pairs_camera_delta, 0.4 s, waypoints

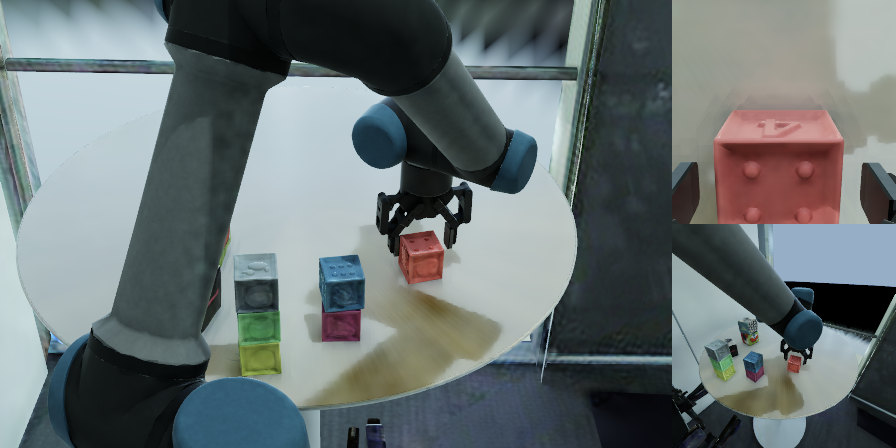R 129 31 1400, 0 82 57, 97 -13 19, 75. Camera 873, 0 -82 -57

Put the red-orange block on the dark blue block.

position x=+0 y=+14 z=+8 grip=-40
